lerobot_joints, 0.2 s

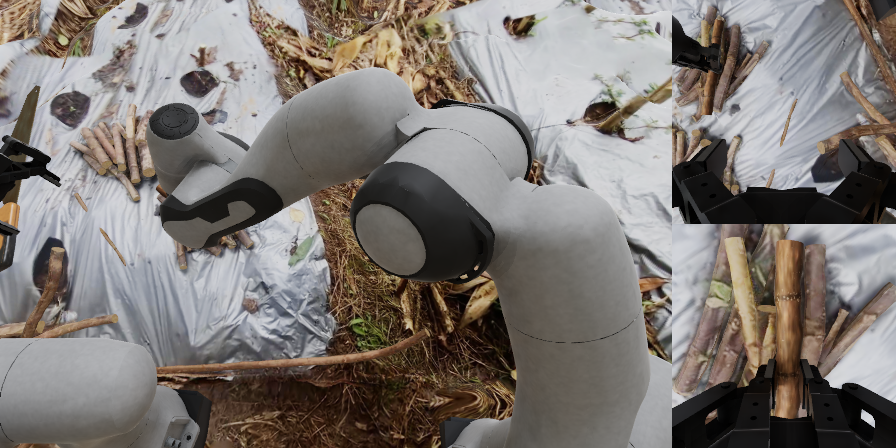R joints 40 41 19 -96 -22 151 145, 408 321 104, 15 26 -95, -86 50 0, 17. L joints 6 -60 30 -161 16 114 92, 262 467 310, 21 -11 -97, -86 45 -24, 85. Camera -65 -34 833, 54 5 -84, 9 -100 0
{"right_j1.pos": 39.8, "right_j2.pos": 40.5, "right_j3.pos": 19.1, "right_j4.pos": -95.8, "right_j5.pos": -21.6, "right_j6.pos": 150.7, "right_j7.pos": 145.3, "right_grip.pos": 20, "left_j1.pos": 5.9, "left_j2.pos": -59.5, "left_j3.pos": 30.2, "left_j4.pos": -161.0, "left_j5.pos": 15.9, "left_j6.pos": 113.5, "left_j7.pos": 91.8, "left_grip.pos": 100}

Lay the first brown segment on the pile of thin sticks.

{"right_j1.pos": 39.8, "right_j2.pos": 40.8, "right_j3.pos": 19.0, "right_j4.pos": -96.1, "right_j5.pos": -21.7, "right_j6.pos": 152.6, "right_j7.pos": 145.4, "right_grip.pos": 0, "left_j1.pos": 5.9, "left_j2.pos": -59.5, "left_j3.pos": 30.2, "left_j4.pos": -161.0, "left_j5.pos": 15.9, "left_j6.pos": 113.5, "left_j7.pos": 91.8, "left_grip.pos": 100}
